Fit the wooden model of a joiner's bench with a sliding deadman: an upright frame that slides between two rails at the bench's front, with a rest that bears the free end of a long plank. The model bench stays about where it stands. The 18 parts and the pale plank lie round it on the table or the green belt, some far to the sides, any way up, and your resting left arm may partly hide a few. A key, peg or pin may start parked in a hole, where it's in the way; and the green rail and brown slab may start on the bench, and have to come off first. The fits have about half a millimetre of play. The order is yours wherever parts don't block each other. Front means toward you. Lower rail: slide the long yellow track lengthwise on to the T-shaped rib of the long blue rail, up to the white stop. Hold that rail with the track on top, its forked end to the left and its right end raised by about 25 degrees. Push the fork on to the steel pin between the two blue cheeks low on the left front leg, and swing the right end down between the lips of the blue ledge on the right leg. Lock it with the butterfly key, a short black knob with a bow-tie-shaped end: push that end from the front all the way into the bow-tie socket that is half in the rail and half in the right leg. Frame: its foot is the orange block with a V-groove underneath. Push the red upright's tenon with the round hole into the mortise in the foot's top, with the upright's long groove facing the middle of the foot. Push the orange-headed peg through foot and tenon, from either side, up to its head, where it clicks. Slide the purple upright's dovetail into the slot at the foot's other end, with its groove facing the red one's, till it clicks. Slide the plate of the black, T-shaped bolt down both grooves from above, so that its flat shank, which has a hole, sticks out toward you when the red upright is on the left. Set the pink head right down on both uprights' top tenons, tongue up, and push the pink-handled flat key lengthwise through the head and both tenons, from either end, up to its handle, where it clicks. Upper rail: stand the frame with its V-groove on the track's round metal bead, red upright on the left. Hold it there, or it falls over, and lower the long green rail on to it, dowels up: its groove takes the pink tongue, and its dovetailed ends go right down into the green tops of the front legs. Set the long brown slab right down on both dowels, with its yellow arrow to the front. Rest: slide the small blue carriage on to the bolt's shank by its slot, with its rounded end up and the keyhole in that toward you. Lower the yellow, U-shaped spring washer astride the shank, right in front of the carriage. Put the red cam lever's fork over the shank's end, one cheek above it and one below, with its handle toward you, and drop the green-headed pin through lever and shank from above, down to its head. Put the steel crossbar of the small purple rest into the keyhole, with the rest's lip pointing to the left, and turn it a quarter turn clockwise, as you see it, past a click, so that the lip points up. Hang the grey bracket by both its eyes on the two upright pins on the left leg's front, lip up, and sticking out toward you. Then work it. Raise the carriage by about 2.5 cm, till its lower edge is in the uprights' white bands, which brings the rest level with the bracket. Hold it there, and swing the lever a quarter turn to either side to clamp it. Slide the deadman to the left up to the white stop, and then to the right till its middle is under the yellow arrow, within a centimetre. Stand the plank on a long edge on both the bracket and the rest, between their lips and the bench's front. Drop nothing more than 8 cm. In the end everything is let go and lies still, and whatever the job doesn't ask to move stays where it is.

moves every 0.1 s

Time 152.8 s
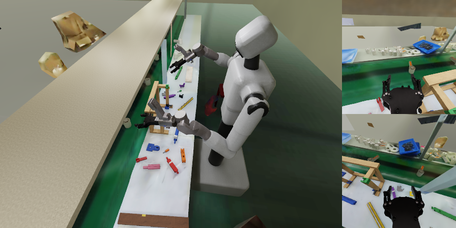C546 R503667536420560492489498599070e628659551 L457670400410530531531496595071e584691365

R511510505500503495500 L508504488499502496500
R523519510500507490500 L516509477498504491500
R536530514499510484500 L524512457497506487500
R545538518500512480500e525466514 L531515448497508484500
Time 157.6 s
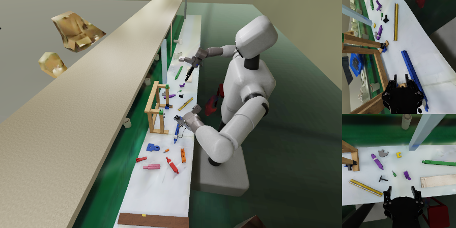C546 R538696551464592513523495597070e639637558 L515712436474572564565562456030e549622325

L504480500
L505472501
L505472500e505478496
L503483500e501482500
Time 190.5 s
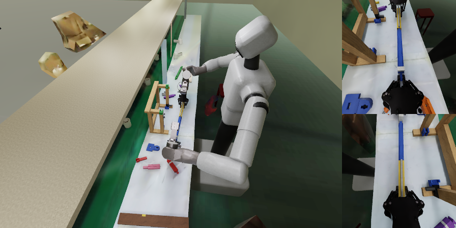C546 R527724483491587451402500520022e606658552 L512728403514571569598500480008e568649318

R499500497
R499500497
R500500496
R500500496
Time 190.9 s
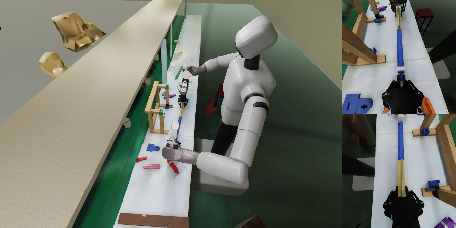C546 R527724483491587451402500520022e605657552 L512728403514571569598500480008e568649318

R500500497
hold
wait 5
R498500490499500500508
R496500480
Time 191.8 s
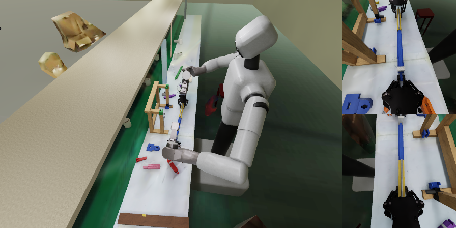C546 R527724480491587451402501520022e603659551 L512728403514571569598500480008e568649318

R495500474
R495499474
R495499472
R496499470 L501500502
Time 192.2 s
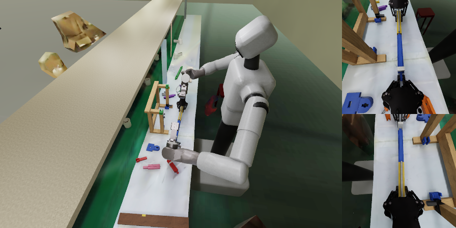C546 R524724470490587452402500520022e598663547 L511728403513571569598500481008e568649318

R496499471 L501500502
R496499472e483505489 L501500502
R496499472e483504489
R496499473
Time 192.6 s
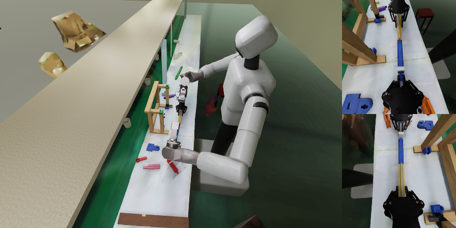C546 R523723459490587451402500520022e592666542 L512728404514571569598500480008e567649318

R496500474
R495500475
R495500475
R495500474
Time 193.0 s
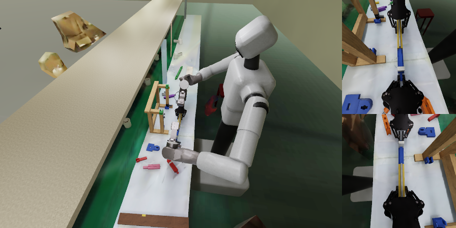C546 R521723449490587451402500520022e587669536 L512728404514571569598500480008e567649318

R495500474
R496500477
R497500485
R498500487
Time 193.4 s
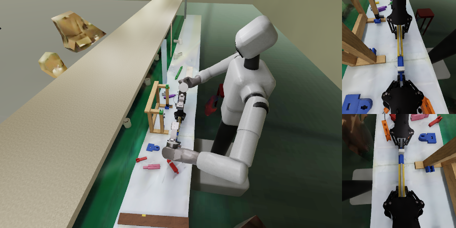C546 R519723441490586451402500520022e583671530 L512728404514571569598500480008e567649318

R498500488
R498500488
R498500491
R498500492
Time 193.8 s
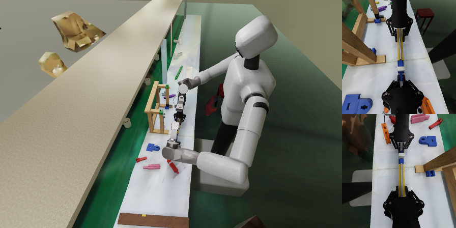C546 R518723437490586451402500520022e580671527 L512728404514571569598500480008e567649318

R499500493
R499500492
R499500495
R499500496
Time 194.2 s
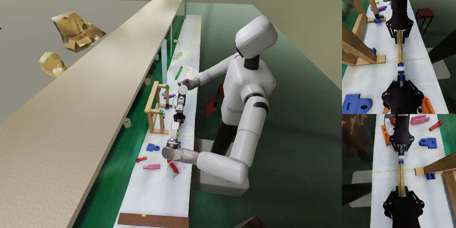C546 R518723435490586451402500520022e579672526 L512728404514571569598500480008e567649318

R499500496
R500500497
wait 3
R500501499
R500501498
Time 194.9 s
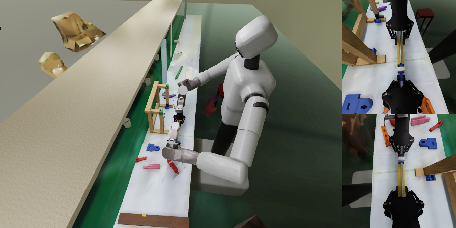C546 R518723434490586451402500520022e579672525 L512728404514571569598500480008e567649318

R500500497
R500500497
R500501497
R499501497
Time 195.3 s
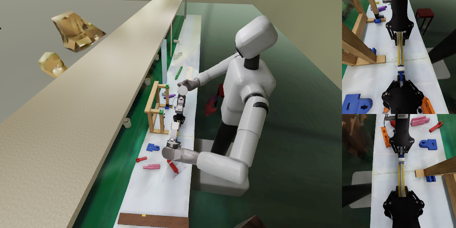C546 R517723433490586451402500520022e578672524 L512728404514571569598500480008e567649318

R500500498
hold
hold
hold
R500501500501499500514 L500500500500500500514
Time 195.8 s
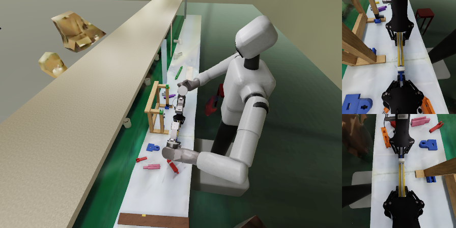C546 R518723432491587451402500519024e578672524 L512728404514571569598500480009e567649318

R500501500501499500513 L500500500500500500513
R499500500500500500509 L500500500500500500510
R499501502
R499501502
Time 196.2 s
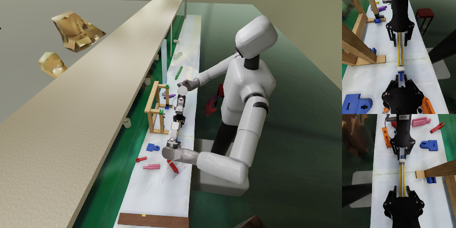C546 R518723432491587451402500519035e578672524 L512728404514571569598500480019e567649318

R499501502
R499501502
R499501501
R499501502
R500501501
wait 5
R499500501500500500494 L500500500500500500494
R499500501500500500494 L500500500500500500494
R499500501500500500488 L500500500500500500491
R500500501500500500488 L500500500500500500492
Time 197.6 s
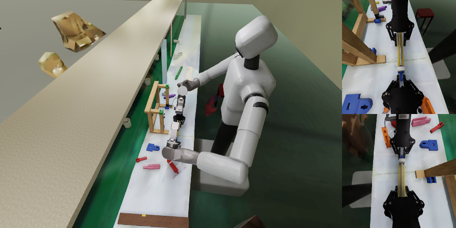C546 R518723432491587451402500519024e578672524 L512728404514571569598500480010e567649318

R500500500500500500488 L500500500500500500494
R500500500500500500488 L500500500500500500495
R500500500500500500494 L500500500500500500495
R500500500500500500494 L500500500500500500495
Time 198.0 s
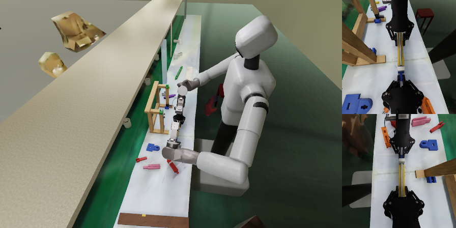C546 R517723432491587451402500519022e578672524 L512728404514571569598500480008e567649318

R500500500500500500494 L500500500500500500504
R500500500500500500504
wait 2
R500500498500500500507
R500500497
R499500496
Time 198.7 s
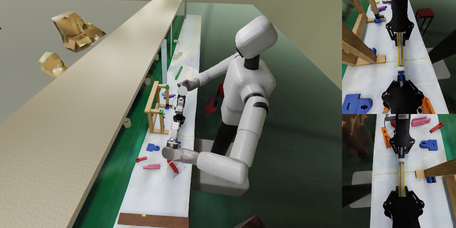C546 R517723432491587451402500519022e578672523 L512728404514571569598500480008e567649318

R499500495
R499500494
R500500494
R500500496
